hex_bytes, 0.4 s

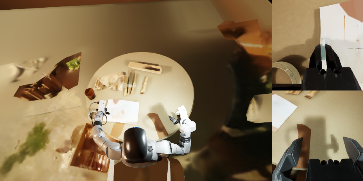R 259 984 393, -35 60 72, 91 3 42, 84. L -295 1156 519, 11 71 69, 99 -1 -14, 8. Camera 1184, -2 85 52, 100 2 0

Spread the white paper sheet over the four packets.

8008008008008008000007C07CE84C7F8805808FFF
